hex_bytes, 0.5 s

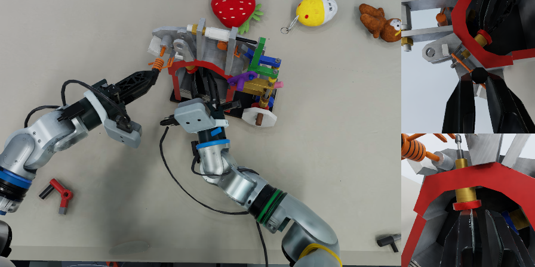R 0 527 322, -17 -23 96, 89 -45 5, 12. L -87 499 294, 79 7 61, -11 99 3, 12. Camera 663, 0 93 36, 100 0 0

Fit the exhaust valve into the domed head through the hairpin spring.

800800800800800800DB17FC7F77FD800800800FFF
